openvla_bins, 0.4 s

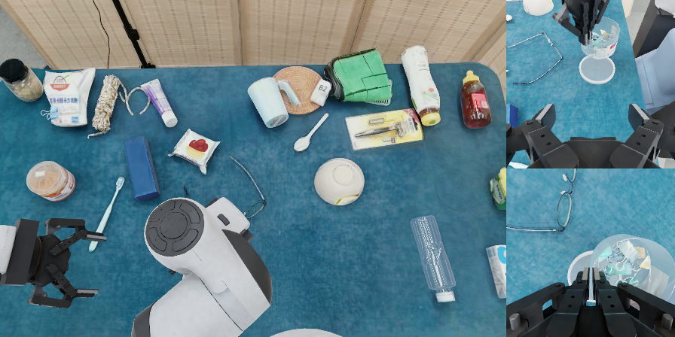R -84 185 712, 2 36 93, 70 66 -27, 4. L -283 175 650, 68 27 68, 0 93 -37, 85. Camera 828, -2 -37 -93

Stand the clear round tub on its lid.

101 132 128 127 117 97 0 128 128 128 128 128 128 255
